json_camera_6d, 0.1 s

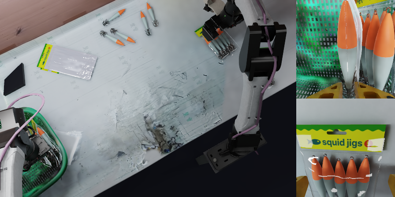R 262 -252 1128, -13 32 94, 80 -53 30, 94. L -350 178 954, -7 31 95, 77 -59 25, 13. Camera 1059, 0 -26 -97
{"right": {"position": [0.262, -0.252, 1.128], "rotation": [-0.587, -0.787, 0.188, 0.798, -0.525, 0.295], "gripper": 0.094}, "left": {"position": [-0.350, 0.178, 0.954], "rotation": [-0.634, -0.748, 0.196, 0.769, -0.587, 0.253], "gripper": 0.013}}

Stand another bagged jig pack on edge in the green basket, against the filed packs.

{"right": {"position": [0.265, -0.247, 1.131], "rotation": [-0.589, -0.781, 0.208, 0.798, -0.521, 0.303], "gripper": 0.094}, "left": {"position": [-0.347, 0.187, 0.954], "rotation": [-0.635, -0.746, 0.200, 0.771, -0.597, 0.222], "gripper": 0.000}}
